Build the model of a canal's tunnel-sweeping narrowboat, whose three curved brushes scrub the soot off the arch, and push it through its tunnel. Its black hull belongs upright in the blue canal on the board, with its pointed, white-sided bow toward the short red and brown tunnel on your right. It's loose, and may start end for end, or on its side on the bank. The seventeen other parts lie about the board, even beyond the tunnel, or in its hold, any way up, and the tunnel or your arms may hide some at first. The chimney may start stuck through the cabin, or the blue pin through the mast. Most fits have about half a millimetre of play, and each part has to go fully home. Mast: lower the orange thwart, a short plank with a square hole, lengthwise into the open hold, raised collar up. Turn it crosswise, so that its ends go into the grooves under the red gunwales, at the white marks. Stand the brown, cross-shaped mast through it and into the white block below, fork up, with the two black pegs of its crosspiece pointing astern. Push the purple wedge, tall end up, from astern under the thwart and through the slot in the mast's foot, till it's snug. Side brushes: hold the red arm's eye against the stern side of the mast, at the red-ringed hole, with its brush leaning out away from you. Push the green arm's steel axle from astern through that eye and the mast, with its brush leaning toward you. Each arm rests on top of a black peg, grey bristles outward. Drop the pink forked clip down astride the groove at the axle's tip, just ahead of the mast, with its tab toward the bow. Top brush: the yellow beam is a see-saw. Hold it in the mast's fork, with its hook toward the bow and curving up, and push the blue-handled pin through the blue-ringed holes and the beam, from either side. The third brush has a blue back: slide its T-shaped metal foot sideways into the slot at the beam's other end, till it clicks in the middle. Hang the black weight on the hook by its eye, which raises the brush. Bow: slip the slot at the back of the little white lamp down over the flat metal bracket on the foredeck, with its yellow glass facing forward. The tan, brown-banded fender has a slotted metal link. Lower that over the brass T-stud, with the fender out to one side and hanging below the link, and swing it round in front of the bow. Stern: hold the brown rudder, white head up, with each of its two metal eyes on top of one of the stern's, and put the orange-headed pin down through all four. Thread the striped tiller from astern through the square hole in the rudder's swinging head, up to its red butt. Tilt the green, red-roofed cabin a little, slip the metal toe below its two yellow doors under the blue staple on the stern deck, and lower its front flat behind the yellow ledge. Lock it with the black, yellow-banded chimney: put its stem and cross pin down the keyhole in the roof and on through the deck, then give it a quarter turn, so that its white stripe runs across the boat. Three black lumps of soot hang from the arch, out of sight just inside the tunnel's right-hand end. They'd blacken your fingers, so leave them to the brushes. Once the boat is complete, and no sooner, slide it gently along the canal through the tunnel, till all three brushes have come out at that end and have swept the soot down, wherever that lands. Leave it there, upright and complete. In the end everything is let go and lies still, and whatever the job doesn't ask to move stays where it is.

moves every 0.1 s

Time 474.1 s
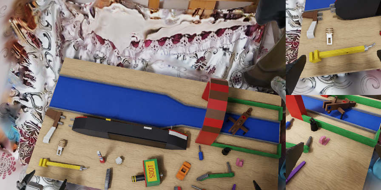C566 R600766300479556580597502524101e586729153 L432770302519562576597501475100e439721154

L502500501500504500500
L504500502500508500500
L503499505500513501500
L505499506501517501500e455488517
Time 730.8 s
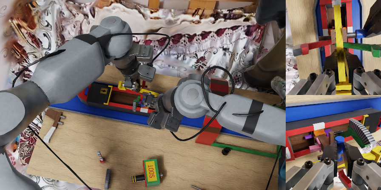C566 R504758356459584535414451517012e617682295 L501757368514599498480501402010e430660303

hold
R500499503
R501499504
R501499504
R500499504
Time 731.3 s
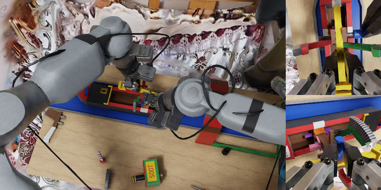C566 R505758357459584535414451517012e617682295 L501757368514599498480501402010e430660303

R500499504
R500499504
R500499504
R500499504
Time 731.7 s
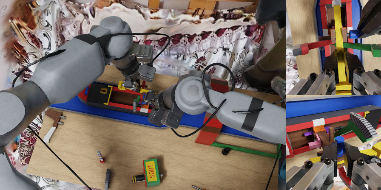C566 R505758358459584535414451517012e617682296 L501757368514599498480501402010e430660303

R500499503
R500499503
R500499503
R500499504
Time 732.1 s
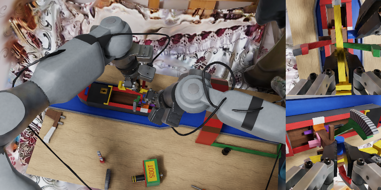C566 R505758359459584535414451517012e617682296 L501757368514599498480501402010e430660303

R500499503
R500499502
hold
hold
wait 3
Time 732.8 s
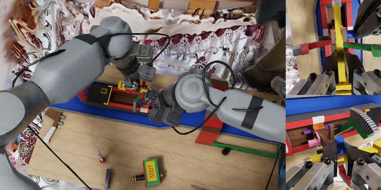C566 R505758360459584534414451517012e617682296 L501757368514599498480501402010e430660303

R500500501500501500514 L500500500500500500515
R500500501500501500514 L500500499500500500515
R500500501500501500512 L500500499500500500513
R500502498
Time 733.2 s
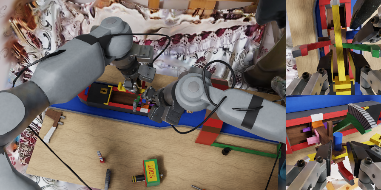C566 R505757361459584535415451518024e616682296 L501757367514599498480501402023e430660303

R500502498
R500502498
R500502498
R502498496 L499495501
R504494495 L499491501
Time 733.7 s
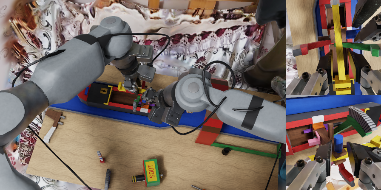C566 R506757359459584535415451518025e617682296 L501756367514599498480500402023e430659303

R506487495 L498484502
R507482494500499501500 L497480502
R507483495 L497481503
R506486496 L498484503e503484497
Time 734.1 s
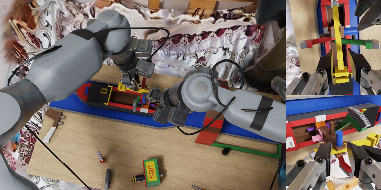C566 R508752357459584534415451518025e620680294 L500750368514599497480500402023e429656302

R502492497 L499491502e504487498
R500495499 L497497503
R501498500
R501498501
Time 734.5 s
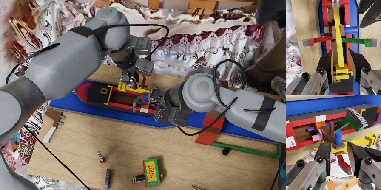C566 R509751357459584534415451518025e621679293 L499748368514599498480501402023e430653301

hold
hold
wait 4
R503495498 L503495498502500496500
R505490496499502502500 L507491495504500492500
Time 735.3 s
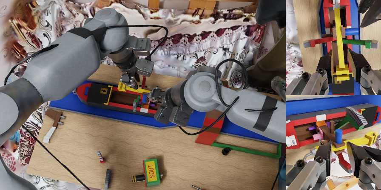C566 R510749356458584534415450518025e622679292 L500748368517598500481503402023e427654300

R509483493496506507500 L512482488506501487500
R513480492494510511500 L517477483508501484500
R518479493493512512500 L519472480509501483500
R519480491492512512505 L521470478509501483500
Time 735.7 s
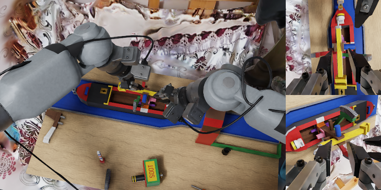C566 R516741353451581533427442535025e631680285 L506738363538592512484520403023e412656291

R521481493493511511519 L522470477508502484500
R523482494494510511518e522510474 L520471478507502485500
R517488495496507508512e516510480 L515479483505501489500
R518489495495507507520 L515480483505500490500
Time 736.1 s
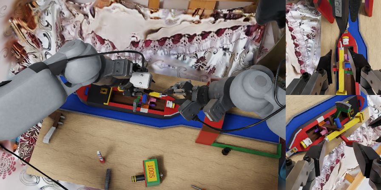C566 R524734351444576532441436549046e639682275 L514728357555581521488532406023e402659282

R520487494494508509517 L518476481506501488500
R522487498496508507512 L516477482506501489500
R521488497496508507520 L515478482506501489500
R522486495494509509518 L518475480506501488500
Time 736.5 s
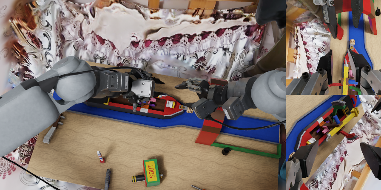C566 R532728350440572533455434560069e645682266 L520717352567569528494543410023e396663275

R524488497495508508513 L516477481505501489500
R523489498496508508515 L516477481505501489500e488517487
R524488496495508509513e511506475 L517475481506500488500e488519487
R524489497495508507509e509506477 L516477482506501489500
